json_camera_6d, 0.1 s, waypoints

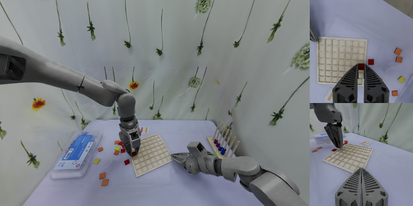R 101 295 623, -59 21 78, 69 -37 62, 0. L -117 273 623, 1 86 51, -88 25 -40, 22. Base. Camera 590, -1 -86 -50
{"right": {"position": [0.101, 0.295, 0.623], "rotation": [-0.423, -0.903, -0.072, 0.687, -0.372, 0.624], "gripper": 0.000}, "left": {"position": [-0.117, 0.273, 0.623], "rotation": [0.472, 0.442, -0.763, -0.882, 0.246, -0.403], "gripper": 0.022}, "base": [0.000, 0.000, 0.000]}

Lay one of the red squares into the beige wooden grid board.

{"right": {"position": [0.102, 0.294, 0.622], "rotation": [-0.420, -0.905, -0.071, 0.688, -0.369, 0.626], "gripper": 0.000}, "left": {"position": [-0.098, 0.278, 0.620], "rotation": [0.504, 0.434, -0.747, -0.864, 0.259, -0.432], "gripper": 0.019}, "base": [0.000, 0.000, 0.001]}
